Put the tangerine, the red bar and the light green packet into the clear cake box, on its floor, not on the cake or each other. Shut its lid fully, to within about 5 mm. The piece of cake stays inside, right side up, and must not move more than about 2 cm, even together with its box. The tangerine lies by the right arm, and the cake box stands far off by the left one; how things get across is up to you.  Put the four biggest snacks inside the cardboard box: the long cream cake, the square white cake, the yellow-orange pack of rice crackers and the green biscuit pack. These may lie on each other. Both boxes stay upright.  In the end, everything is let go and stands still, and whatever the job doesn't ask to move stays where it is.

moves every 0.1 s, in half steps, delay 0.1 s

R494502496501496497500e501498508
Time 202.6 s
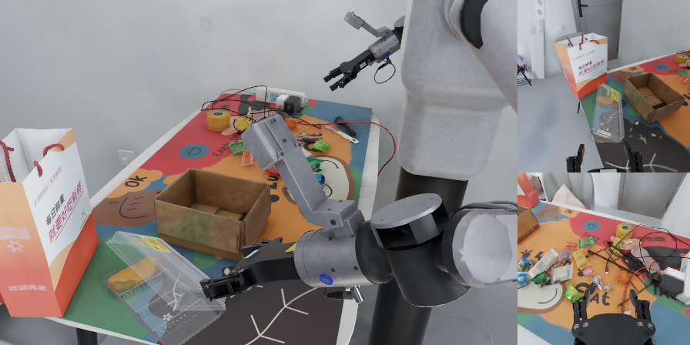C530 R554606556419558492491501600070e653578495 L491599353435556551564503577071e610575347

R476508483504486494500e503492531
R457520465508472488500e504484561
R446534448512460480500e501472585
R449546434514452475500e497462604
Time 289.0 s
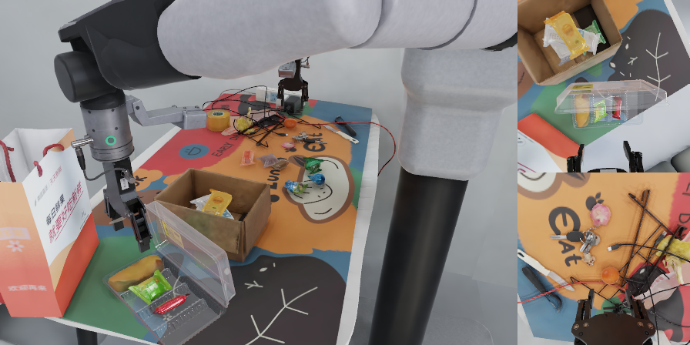C530 R529627568500600500404500529055e604533560 L452607382501600500567499426070e514515340

L494476496
L503500497
hold
hold
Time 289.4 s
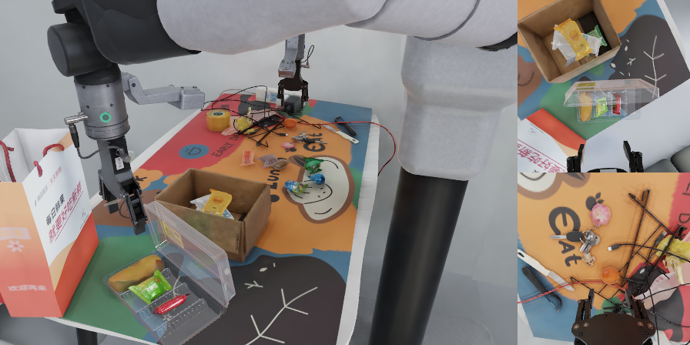C530 R529627568500600500404500529055e604533560 L451601382500600500567500426070e515511340

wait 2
R497512499
R497524499
R499532498
R501524497
R501524497
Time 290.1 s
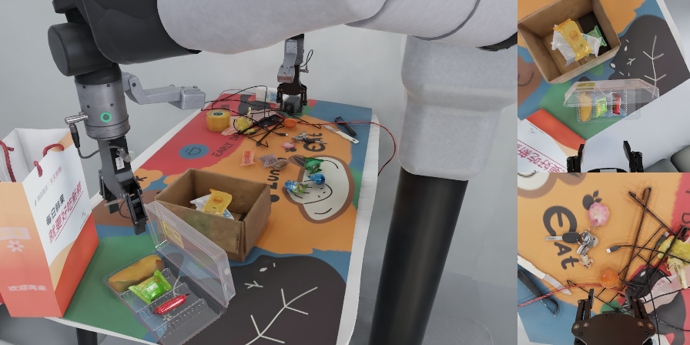C530 R528631568500600500404500529055e602535559 L451602382500600500567500426070e515511340

R502528499
R504532499
R504532499
R503532497
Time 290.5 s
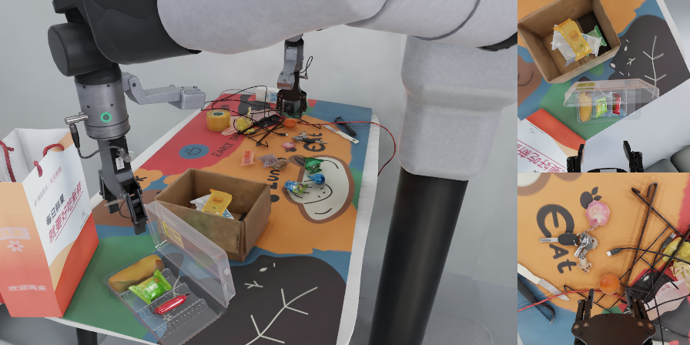C530 R528636568500600500404500529055e601536559 L451602382500600500567500426070e516511340

R504532499
R507524497
R511518496e498492501
R509518496e496492501
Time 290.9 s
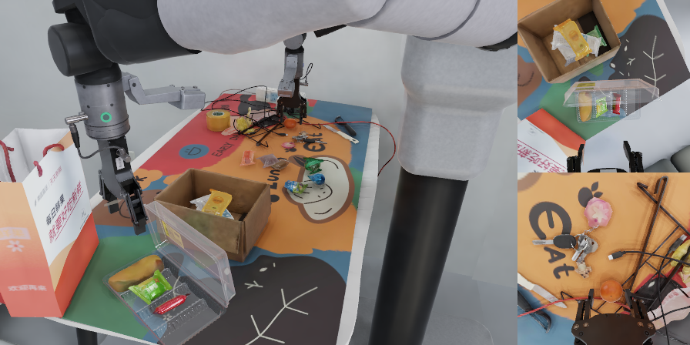C530 R529641567500600500404500529055e600537559 L451602382500600500567500426070e516511340

R504516500
R500508500500500500494
R502504499498500501494
R502502499498500501487
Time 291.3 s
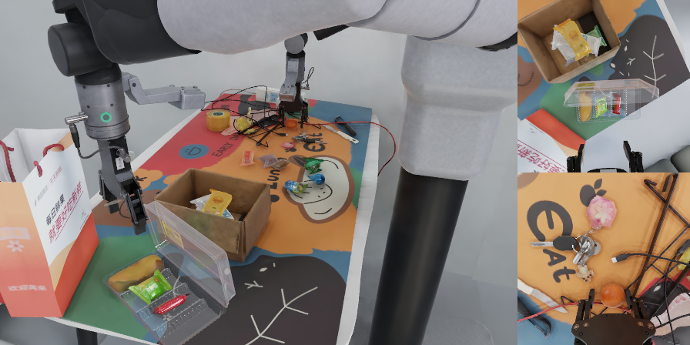C530 R530643567500600500404500528052e599537559 L451602382500600500567500426070e516511340

R503502501500500500487
R503500501500502500487
R503500501500502500487
R503500501500500500487
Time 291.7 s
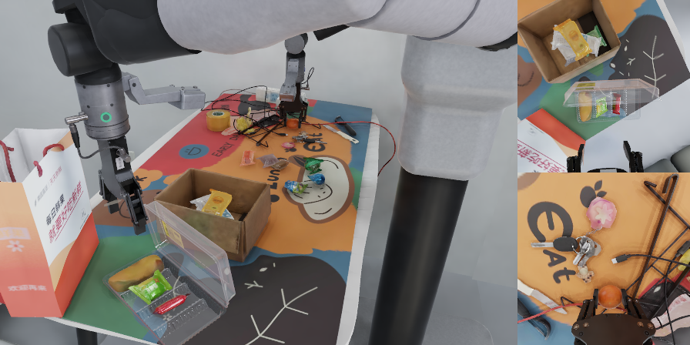C530 R530644567500600500404500529038e599537559 L451602382500600500567500426070e516511340

R501500502500500500487
R501500502500500500487
R501500502500500500494
R503500501500500500494
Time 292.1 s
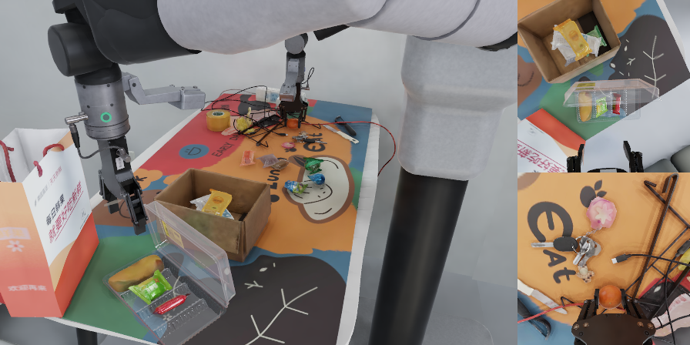C530 R530644567500600500404500529036e599536559 L451602382500600500567500426070e516511340

R503476501500500500494
R501450502500500500504
R495434504
R493432505
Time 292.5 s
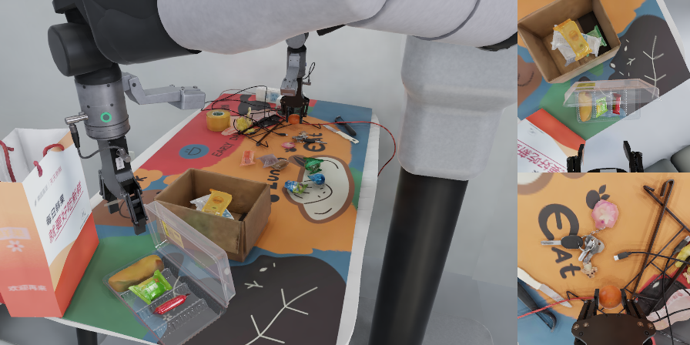C530 R531638567501600499404501528036e601535559 L451602382500600500567500426070e516511340

R472430472488496509500
R447428441476492516500
R435426426473488519500
R438426427473488519500
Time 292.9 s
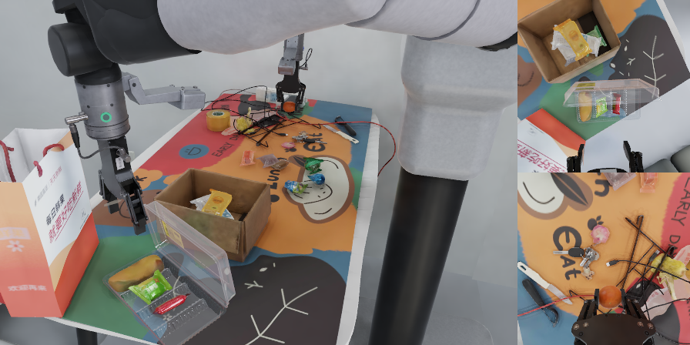C530 R525625559495599488403498525036e604532560 L451602382500600500567500426070e516511340

R462454457483492513500
R485484489495498504500
hold
hold
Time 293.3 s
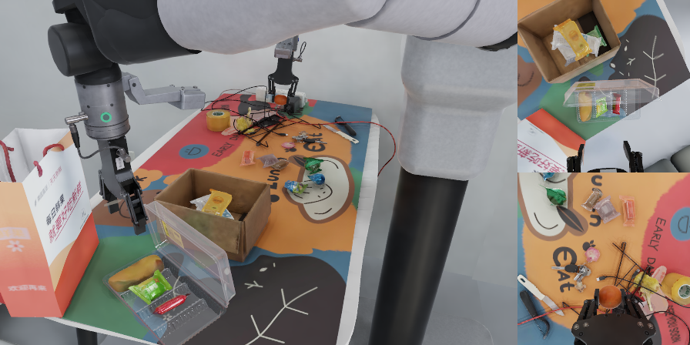C530 R519618552489597478402494521036e603532560 L451602382500600500567500426070e516511340

hold
hold
R482496481496498506500e496502500
R444486432481492518500e484512498
R399468365460486535500e469526497
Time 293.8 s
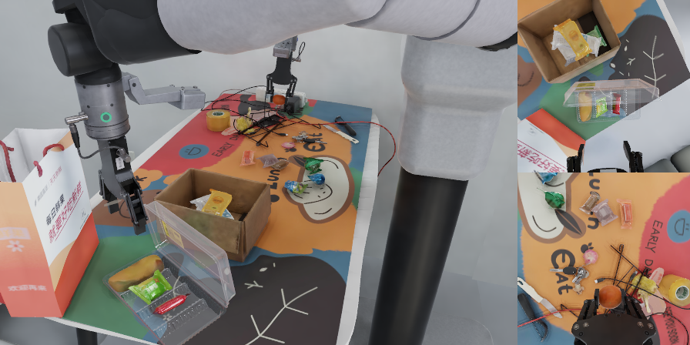C530 R515617548486596475403491521036e602533560 L451602382500600500567500426070e516511340

R368442313441486548500e459540492
R361406288429490555500e455552487
R369370291418498555500e455560483
R386346325414506550500e462564478
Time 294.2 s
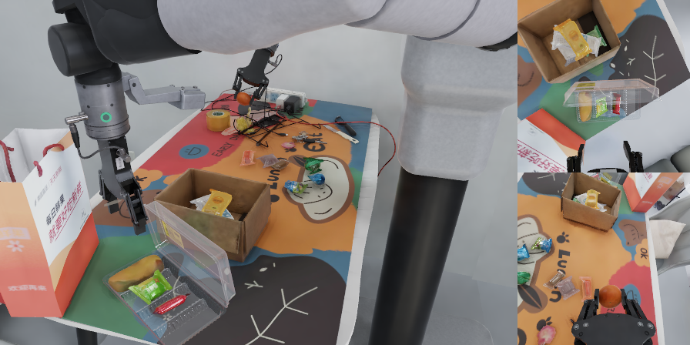C530 R488599511459565436409466524036e594540558 L451602382500600500567500426070e516511340

R411346380420512543500e470562477
R438370432435514531500e481552479
R464422469459510516500e490534485
R488472490483504506500e495514493
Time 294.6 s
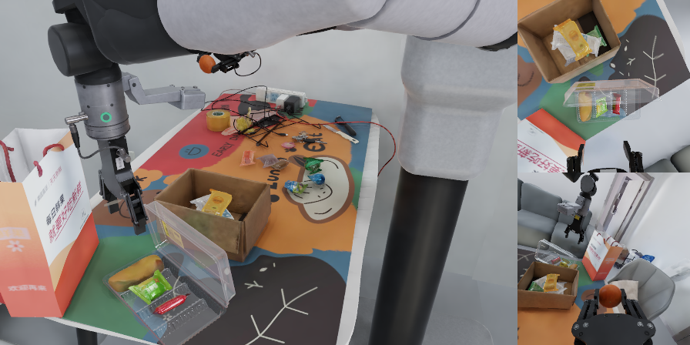C530 R470569489441510420423462552036e589550554 L451602382500600500567500426070e516511340

hold
hold
hold
hold
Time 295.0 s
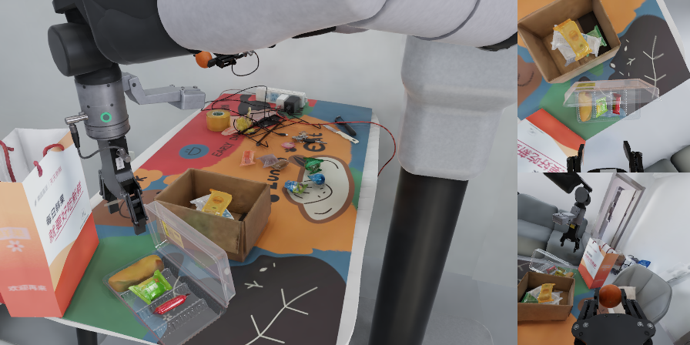C530 R470568488441509420424462552036e588552553 L451602382500600500567500426070e515511340

L498500507502498499500e498502501
L498500533508492499500e494506507
L498502567518486495500e487514516
L499502603525480493500e478522526
L502500630531474486500e474530532
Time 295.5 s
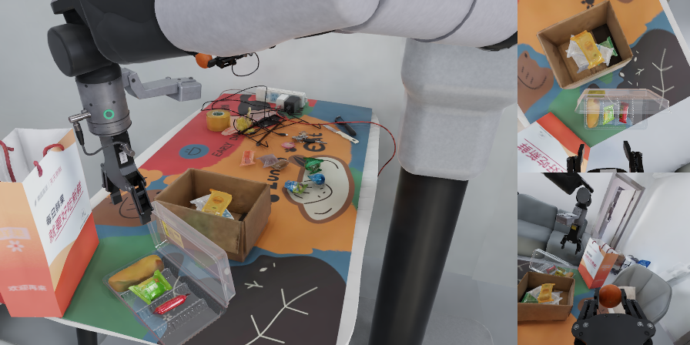C530 R470568488441509420424462553036e588552553 L451602394503599511575505434070e513514343

L512498654537468479500e469540537
L517494669541462472500e471550541
L528488680546458463500e472560545
L538480683548456452500e475568548
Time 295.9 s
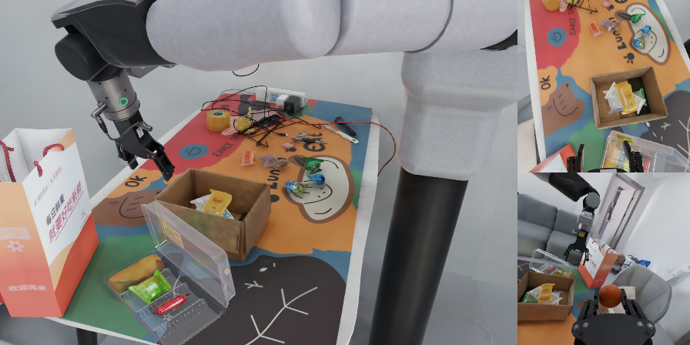C530 R470568488441509420424462553036e588552553 L454600423513592537589506455070e508521349

L546472675546456442500e481576550
L548464666545458433500e488584552
L549454650544460425500e495588549
L545448628543464417500e503590548
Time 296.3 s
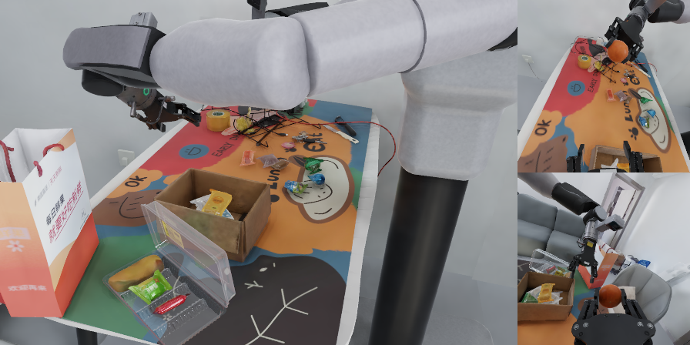C530 R470568488441509420424462553036e588552553 L463592458530564571595474483070e505536359

L538444605542470413500e511588545
L526444580538474415500e518586540
L515446556535478418500e524580534
L505452535533484425500e527572531
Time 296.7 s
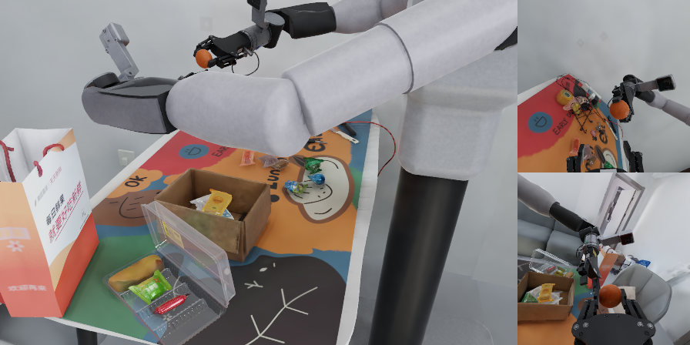C530 R470568488441509420424462553036e588552553 L469579477538518590567427486070e507552367

L498462518531488435500e528562528
L492470507526492445500e526550522
L492482501519494461500e519536516
L494490500512496476500e512522510
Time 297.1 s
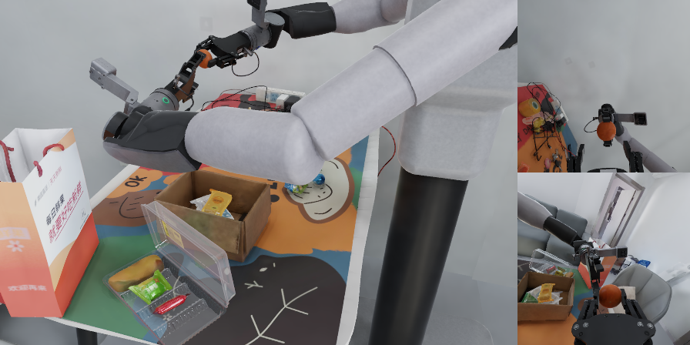C530 R470568488441509420424462553036e588552553 L469570481532484593532409474070e512563371

L497498499503498492500e506510504
hold
hold
hold
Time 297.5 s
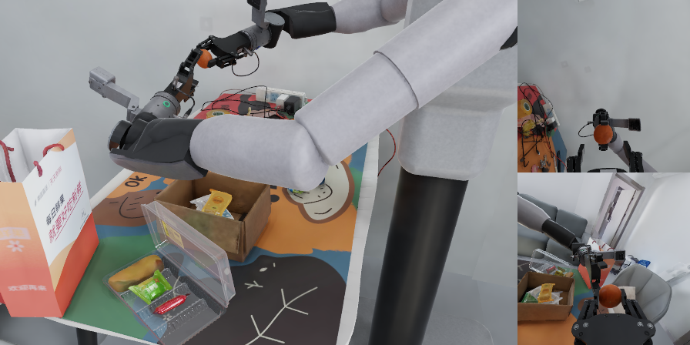C530 R470568488441509420424462553036e588552553 L468569481530479593526408471070e513565373

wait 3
L507496525e499504515
L523486571e502510540
L531476582e503512548
L522480547e503506529
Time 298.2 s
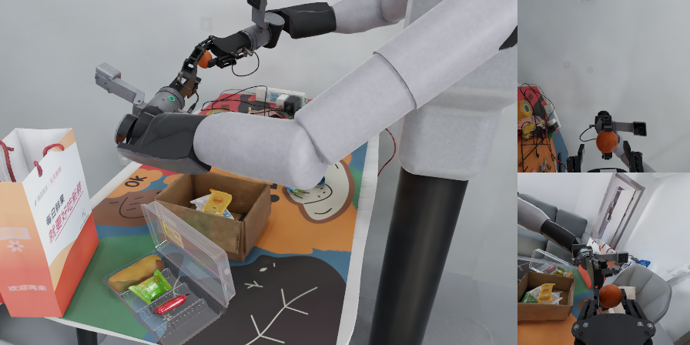C530 R470568488441509420424462553036e588552553 L472568491530480593527408472070e513567376

L502492512
hold
hold
hold
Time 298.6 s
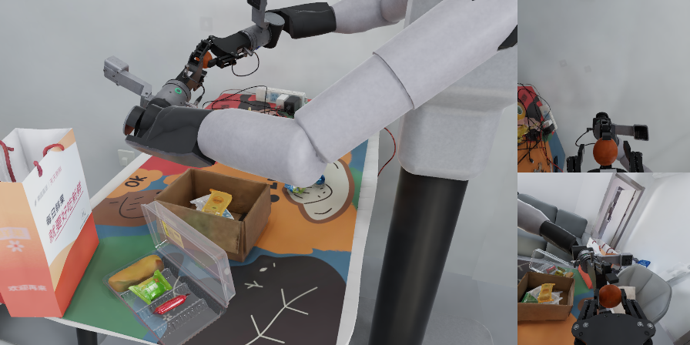C530 R470568488441509420424462553036e588552553 L472567492530479593526408471070e514567378

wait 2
L500500500502500499494
L500500500502500499494
L502502499500502500487
L503504501498502501487
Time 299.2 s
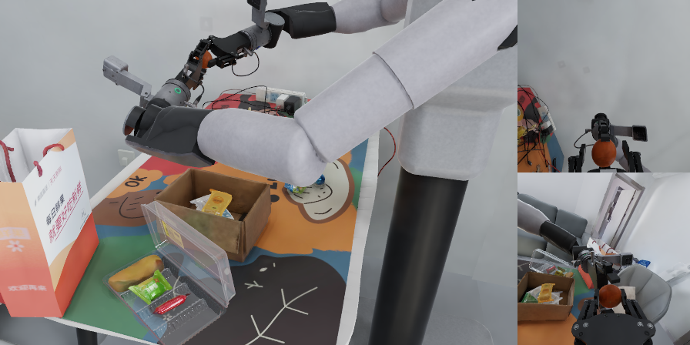C530 R470568488441509420424462553036e588552553 L472567492530478593526408470064e514567379

L501504502497500499487
L503502501499500498487
L502500499500500500487
L499500498500500500487
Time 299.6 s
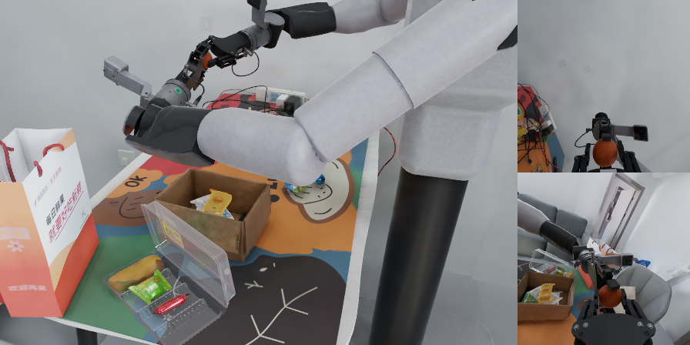C530 R470568488441509420424462553036e588552553 L472567492530479593526408471043e513567379

L499500498500500500487
L499502498500500500487
L499502498500500500487
L499502498500500500487
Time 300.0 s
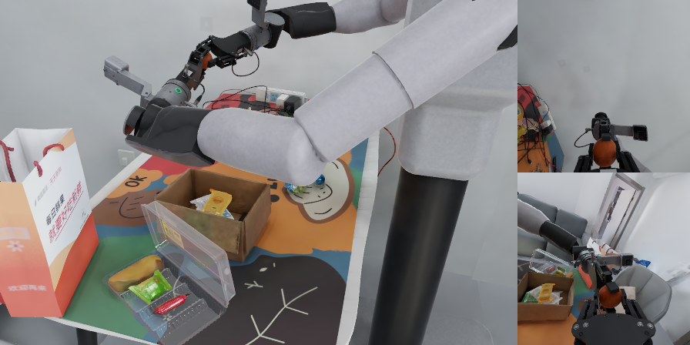C530 R470568488441509420424462553036e588552553 L472567492530479593526408470036e513567379

L499502498500500500494
L500502500500500500494
L500502500500500500494
L499502498498500501504
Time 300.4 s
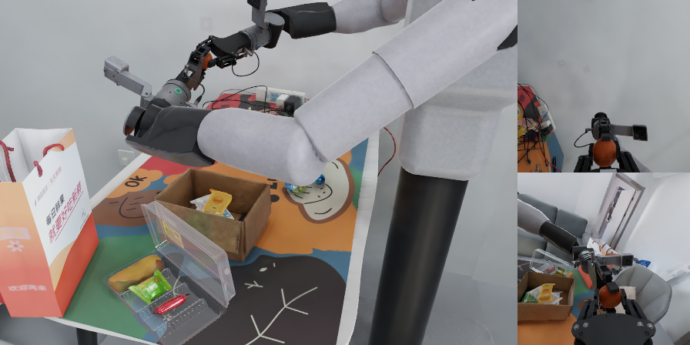C530 R470568488441509420424462552036e588552553 L472567492530478593526408470036e513567379

hold
hold
hold
R500500500500500500535
R500500500500500500535
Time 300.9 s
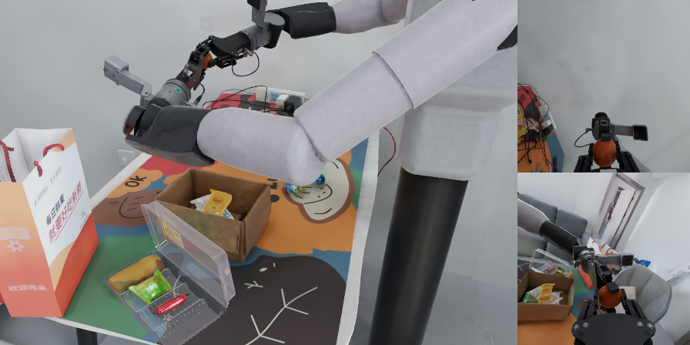C530 R470568488441509420424462553040e588552553 L472567492530479593526408471036e513567379

R499500498500500500525
R499500498500500500507
hold
hold
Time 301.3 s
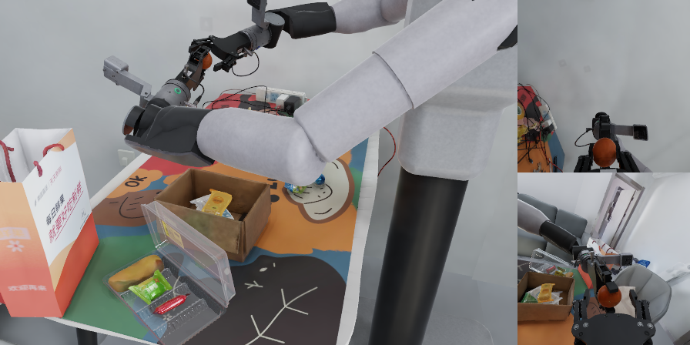C530 R470568488440508420424462553070e588552553 L472567492530479593526408471036e513567378

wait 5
L489474466
L477446429
L474456444
L488482479
hold
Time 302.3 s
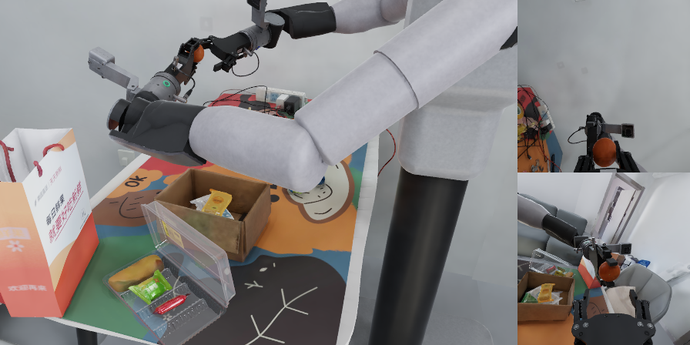C530 R470568488440509420424462553070e588552553 L469561483530479593526408471036e513565372

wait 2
L497506493499498503500e502500493
L485524472492494512500e503494473
L469552441480488527500e503486447
L455574406472484539500e509476422
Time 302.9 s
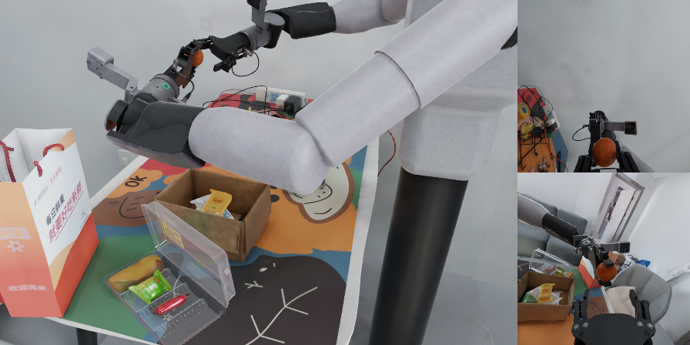C530 R470568488440509420424462553070e588552553 L468564480529485595533409476036e513564368

L449586372465482548500e516464402
L450598341457484555500e526454387
L458598313449488558500e538444381
L469594289447494557500e549436383
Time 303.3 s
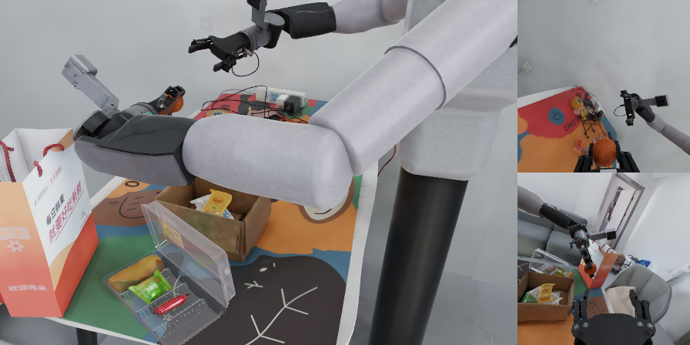C530 R470568488440509420424462553070e588552553 L459583453518520596565424504036e517557349

L486584272444500556500e560428387
L504574265441506548500e570424398
L523560269443512541500e575424411
L534546281446514531500e577426428
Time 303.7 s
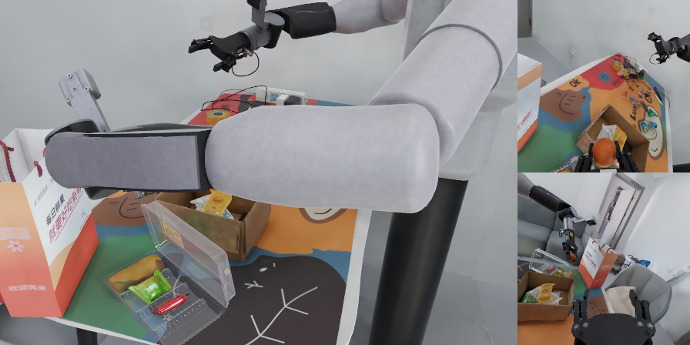C530 R470568488440509420424462553070e588552553 L458602402503565576590465526036e531541326

L545532303453512522500e575434444
L547518338461512517500e567444457
L544512378469510510500e553458471
L529506429482506505500e530476484
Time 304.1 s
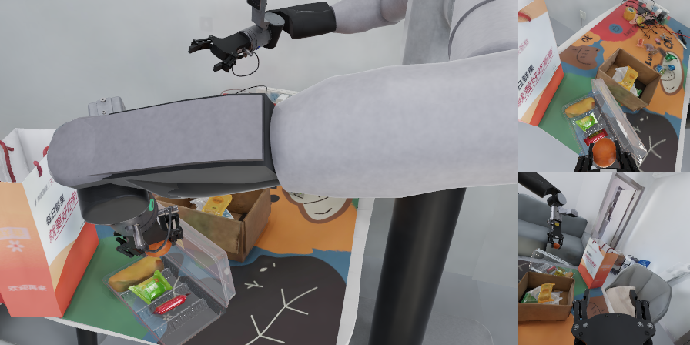C530 R470568488440509420424462553070e588552553 L467607368499584554595485526036e543531317

L511500472494502502500e513490495
L503500492
hold
hold
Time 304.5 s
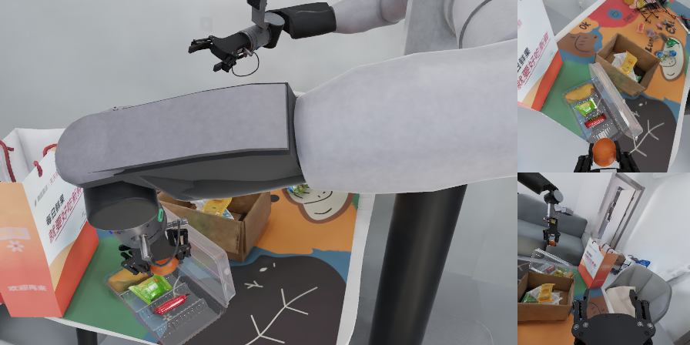C530 R470568488440509420424462553070e588552553 L468608365499586552596486525036e546529315

hold
L498504501e498502501
L498520505498502501500e494510502
L499540509e490518506
L503556514e490528506
L509568512e492534507
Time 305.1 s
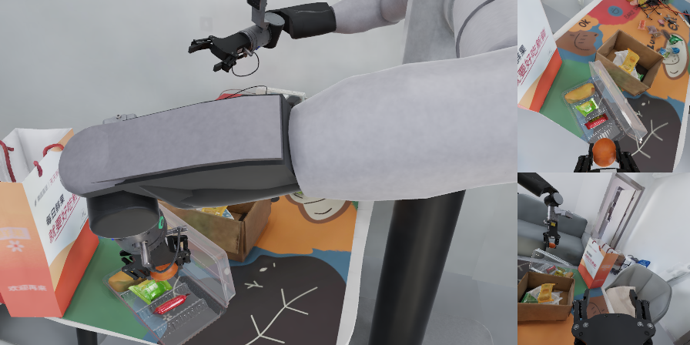C530 R470568488440509420424462553070e588552553 L468612366499586551596487524036e545531316

L515574511e496538506
L518570508e502536506
L519558504e504530505
L513538501502498499500e505520502
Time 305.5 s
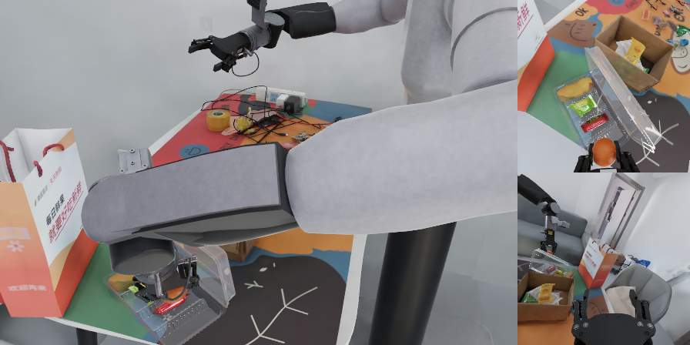C530 R470568488440509420424462553070e588552553 L470627368499586551596487524036e544537317

L506516500e503510501
L500504500
hold
hold
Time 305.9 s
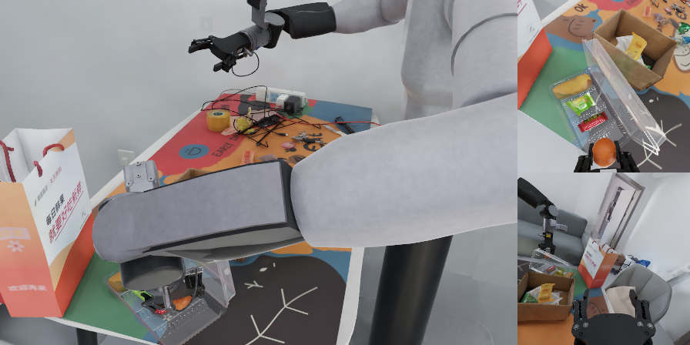C530 R470568488440509420424462553070e588552553 L471629368499586551596486525036e545539317

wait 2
L501512502
L503524503
L506532504
L508534503
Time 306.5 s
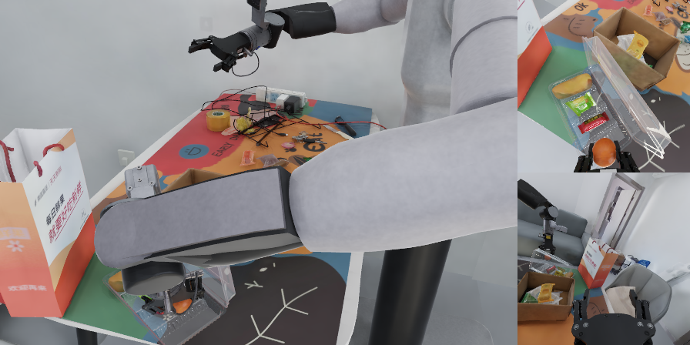C530 R470568488440509420424462553070e588552553 L471631368498586551596487525036e545541318

L508532503
L506532504
L506532504
L506528504
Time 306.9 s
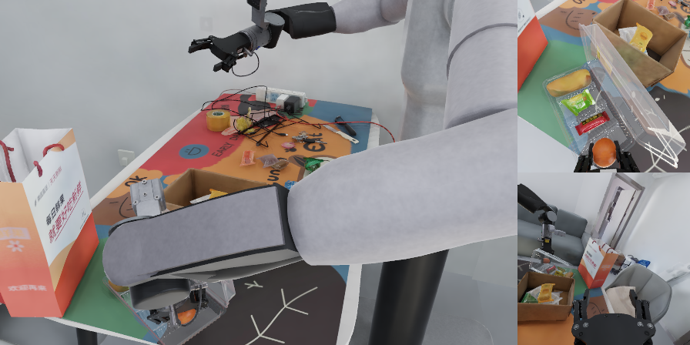C530 R470568488440509420424462553070e588552553 L472637369499586551596487525036e544544319

L505516502499500498515
L503506501499500498515
L502502499500500500511
hold
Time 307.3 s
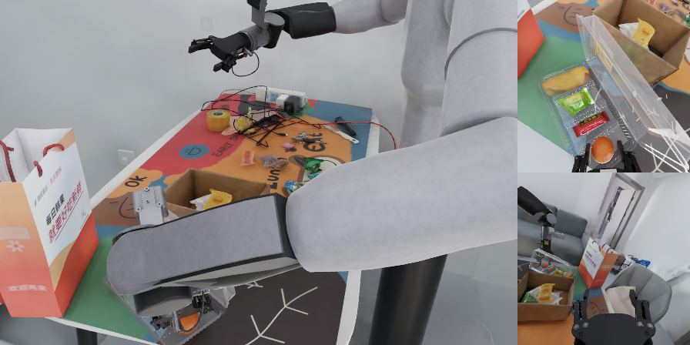C530 R470568488440509420424462553070e588552553 L472640369499586551596486525050e544545319

hold
hold
hold
L496456495
L489410489
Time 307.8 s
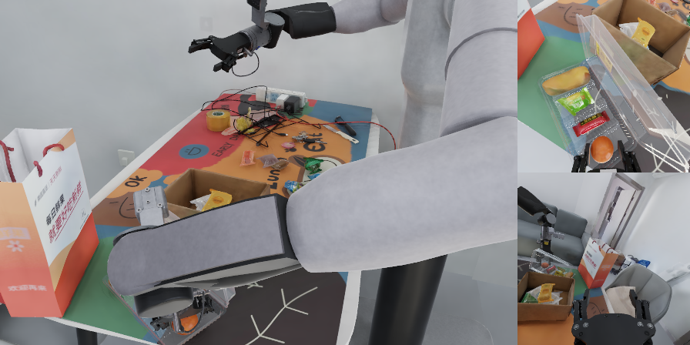C530 R470568488440509420424462553070e588552553 L473639369499586551596486525050e544544319

L478396483499500503494
L476408483499500503494
L480416486501500502487
L478414487501500502487
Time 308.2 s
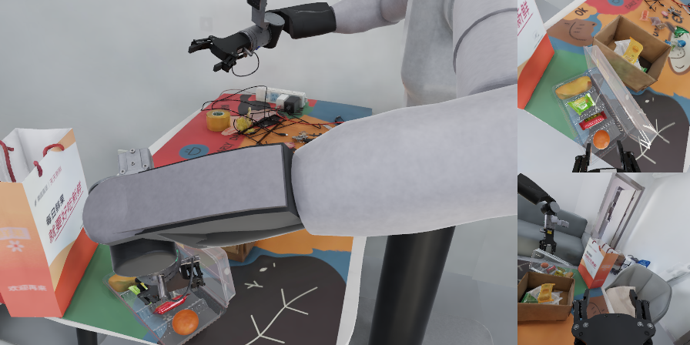C530 R470568488440509420424462553070e588552553 L470619366500586551596485524042e546536316

L494420528498500501487
L506424571496498501487
L517426596496502501487
L519426594495502504487
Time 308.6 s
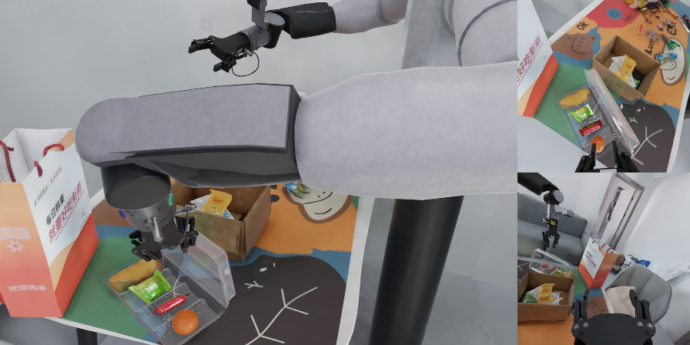C530 R470568488440509420424462553070e588552553 L471605376500587549595485526023e546532316

L509452558500502504490
L503480525501502502494
hold
hold
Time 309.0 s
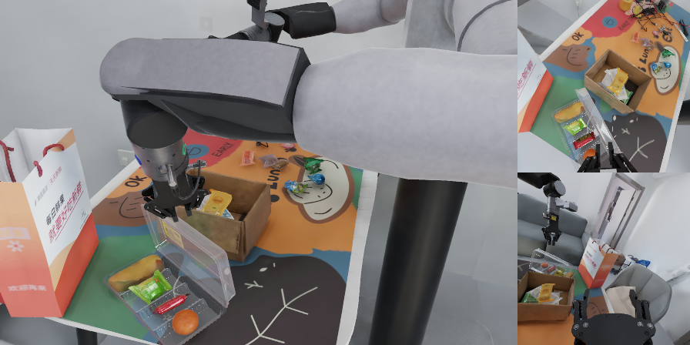C530 R470568488440509420424462553070e588552553 L472599383499588548596487526013e546532316

hold
hold
L502510527497502503500e493514505
L511528584490502512500e480546514
L523530628488504520500e471570526
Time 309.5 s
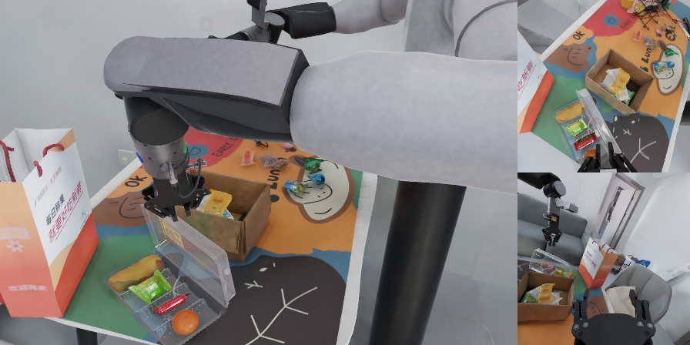C530 R470568488440509420424462553070e588552553 L472601386496589545596490527013e545534316

L530518613493506515500e477562524
L518504557498504507500e488532513
L504498516
hold
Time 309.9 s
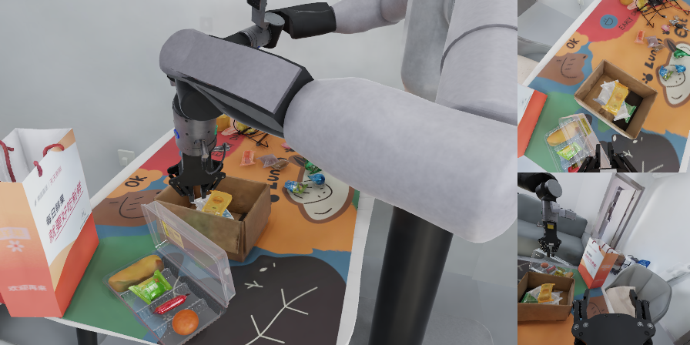C530 R470568488440509420424462553070e588552553 L475604403490591541597499525013e541543320

hold
hold
L499512498
L499524498
L501532497
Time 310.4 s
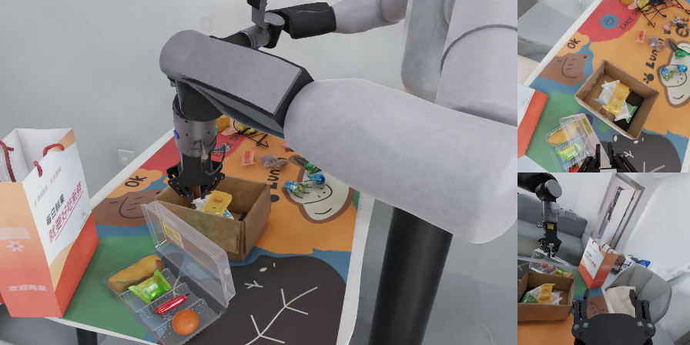C530 R470568488440509420424462553070e588552553 L475605403489591541597500525013e541544320

L502534499
L502534499
L502534499
L503534497
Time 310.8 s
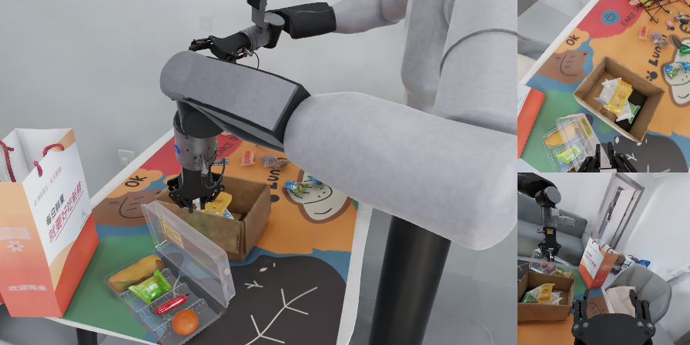C530 R470568488440509420424462553070e588552553 L475610403489591541597500525013e541545321

L503536497
L503536497
L504534499
L495518491
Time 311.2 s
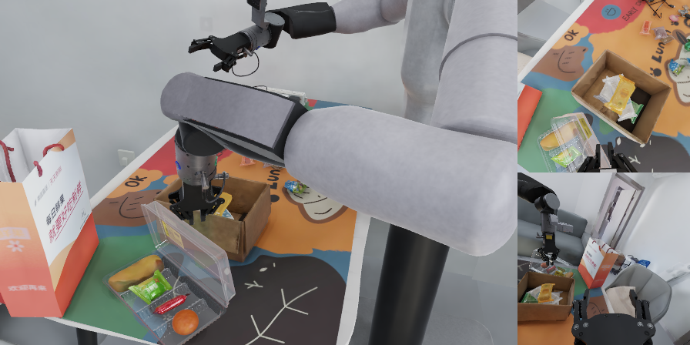C530 R470568488440509420424462553070e588552553 L474616403489590541597501525012e542547321

L488508481
L484502474
L484500474
L488500479
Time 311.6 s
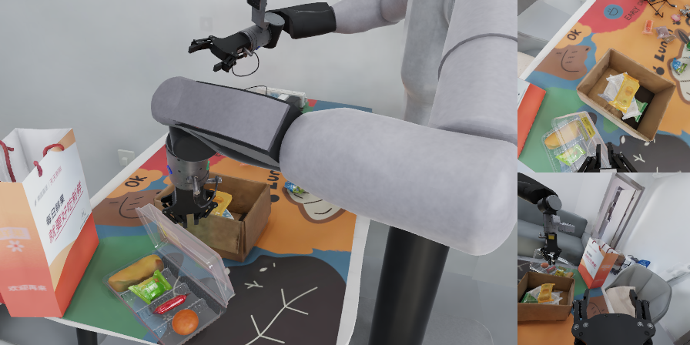C530 R470568488440509420424462553070e588552553 L471616400489590541597500525012e541547321

L486500480
L481500477
L477502474
L478502476
